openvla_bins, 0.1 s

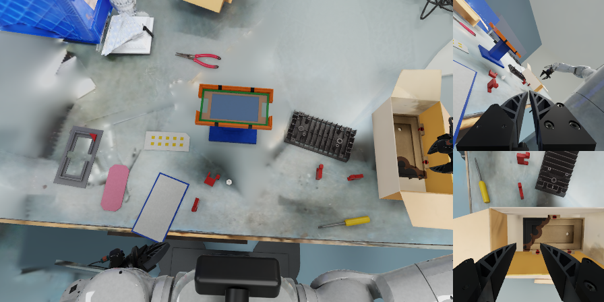R 605 27 890, -16 28 95, 7 -95 30, 43. L -174 270 870, 83 -54 14, 35 30 -89, 13. Camera 1038, 0 -31 -95

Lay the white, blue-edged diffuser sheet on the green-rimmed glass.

128 128 128 128 128 128 124 121 134 126 114 136 108 36
